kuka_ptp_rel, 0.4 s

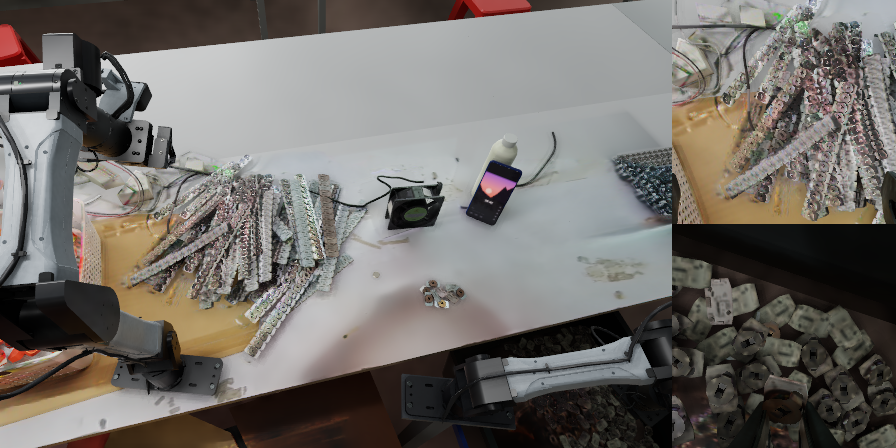R joints -82 152 86 -11 -7 -28, 82 -734 -180, 15 -20 -97, -80 -59 0, 17. L joints 12 77 99 -83 6 11, 280 321 323, 49 0 -87, 0 -100 0, 98. Camera -192 -39 842, 57 3 -82, 8 -100 3

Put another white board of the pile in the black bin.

R: PTP_REL {A1 -0.15, A2 2.79, A3 2.41, A4 0.48, A5 -0.51, A6 -0.10}
R: GRIP(9.6)
